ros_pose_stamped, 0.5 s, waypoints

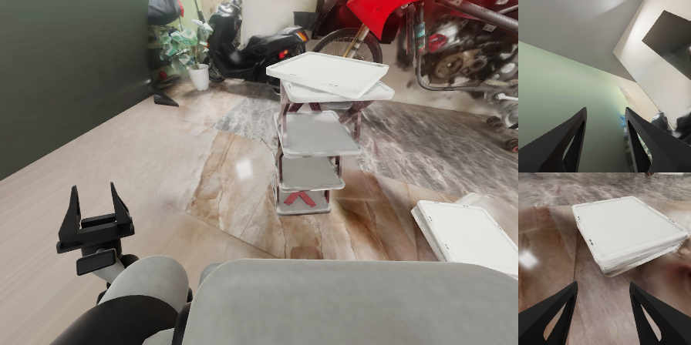R 201 -584 121, 77 -49 -41, -53 -85 1, 62. L 255 361 488, 57 -4 82, 52 -75 -40, 46. Base. Camera 64 58 733, 70 2 -71, 2 -100 -1
right_pose: {position: {x: 0.2012, y: -0.5837, z: 0.1207}, orientation: {x: 0.807, y: -0.228, z: 0.523, w: 0.153}}
right_gripper: {position: 0.0618}
left_pose: {position: {x: 0.2551, y: 0.3614, z: 0.4880}, orientation: {x: -0.273, y: 0.123, z: -0.896, w: 0.328}}
left_gripper: {position: 0.0455}
base: {forward: 0.0000, left: 0.0000, turn_left: 0.000}

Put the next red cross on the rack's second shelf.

right_pose: {position: {x: 0.1627, y: -0.6017, z: 0.1028}, orientation: {x: 0.794, y: -0.265, z: 0.515, w: 0.184}}
right_gripper: {position: 0.0628}
left_pose: {position: {x: 0.2551, y: 0.3615, z: 0.4880}, orientation: {x: -0.274, y: 0.123, z: -0.896, w: 0.328}}
left_gripper: {position: 0.0461}
base: {forward: 0.0000, left: 0.0000, turn_left: 0.001}
